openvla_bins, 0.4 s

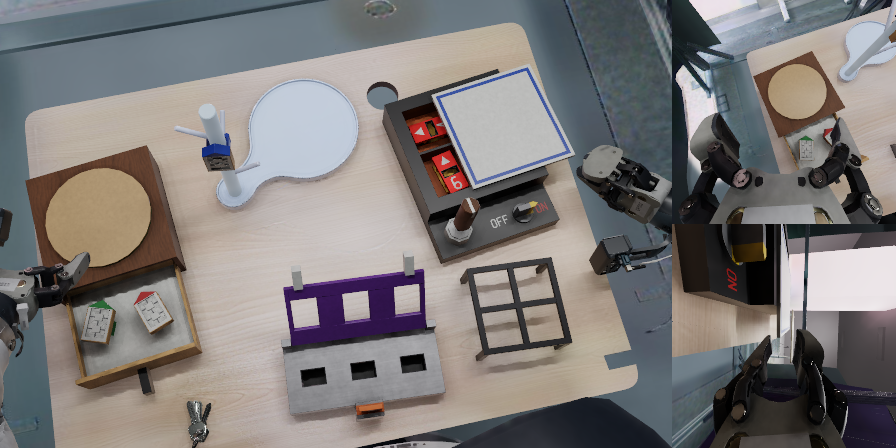R 357 -83 1041, -81 -51 29, -5 -42 -90, 29. L -365 29 887, 5 -57 82, 100 9 0, 126. Camera 1029, 0 -32 -95

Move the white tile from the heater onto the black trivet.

129 125 133 140 128 128 56 128 128 128 128 128 128 255
